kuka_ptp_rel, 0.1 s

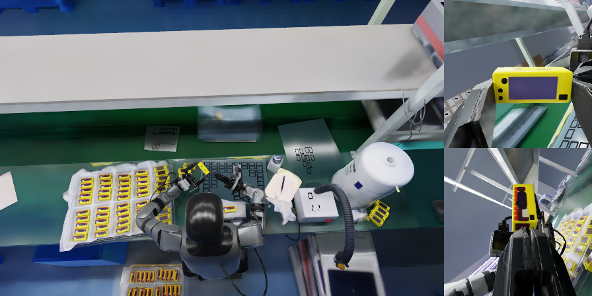R joints -24 -10 -13 2 75 67 38, 285 -17 168, 37 87 33, 45 14 -88, 3. L joints -43 53 -63 18 -31 -63 2, 305 38 187, 43 -80 42, -67 -59 -45, 60. Camera -144 -36 1176, 49 -2 -87, -4 -100 0

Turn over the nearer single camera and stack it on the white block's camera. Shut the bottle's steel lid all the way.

R: PTP_REL {A1 -0.02, A2 0.03, A3 0.01, A4 -0.05, A5 0.03, A6 0.02, A7 -0.06}
R: GRIP(2.2)
L: GRIP(18.9)
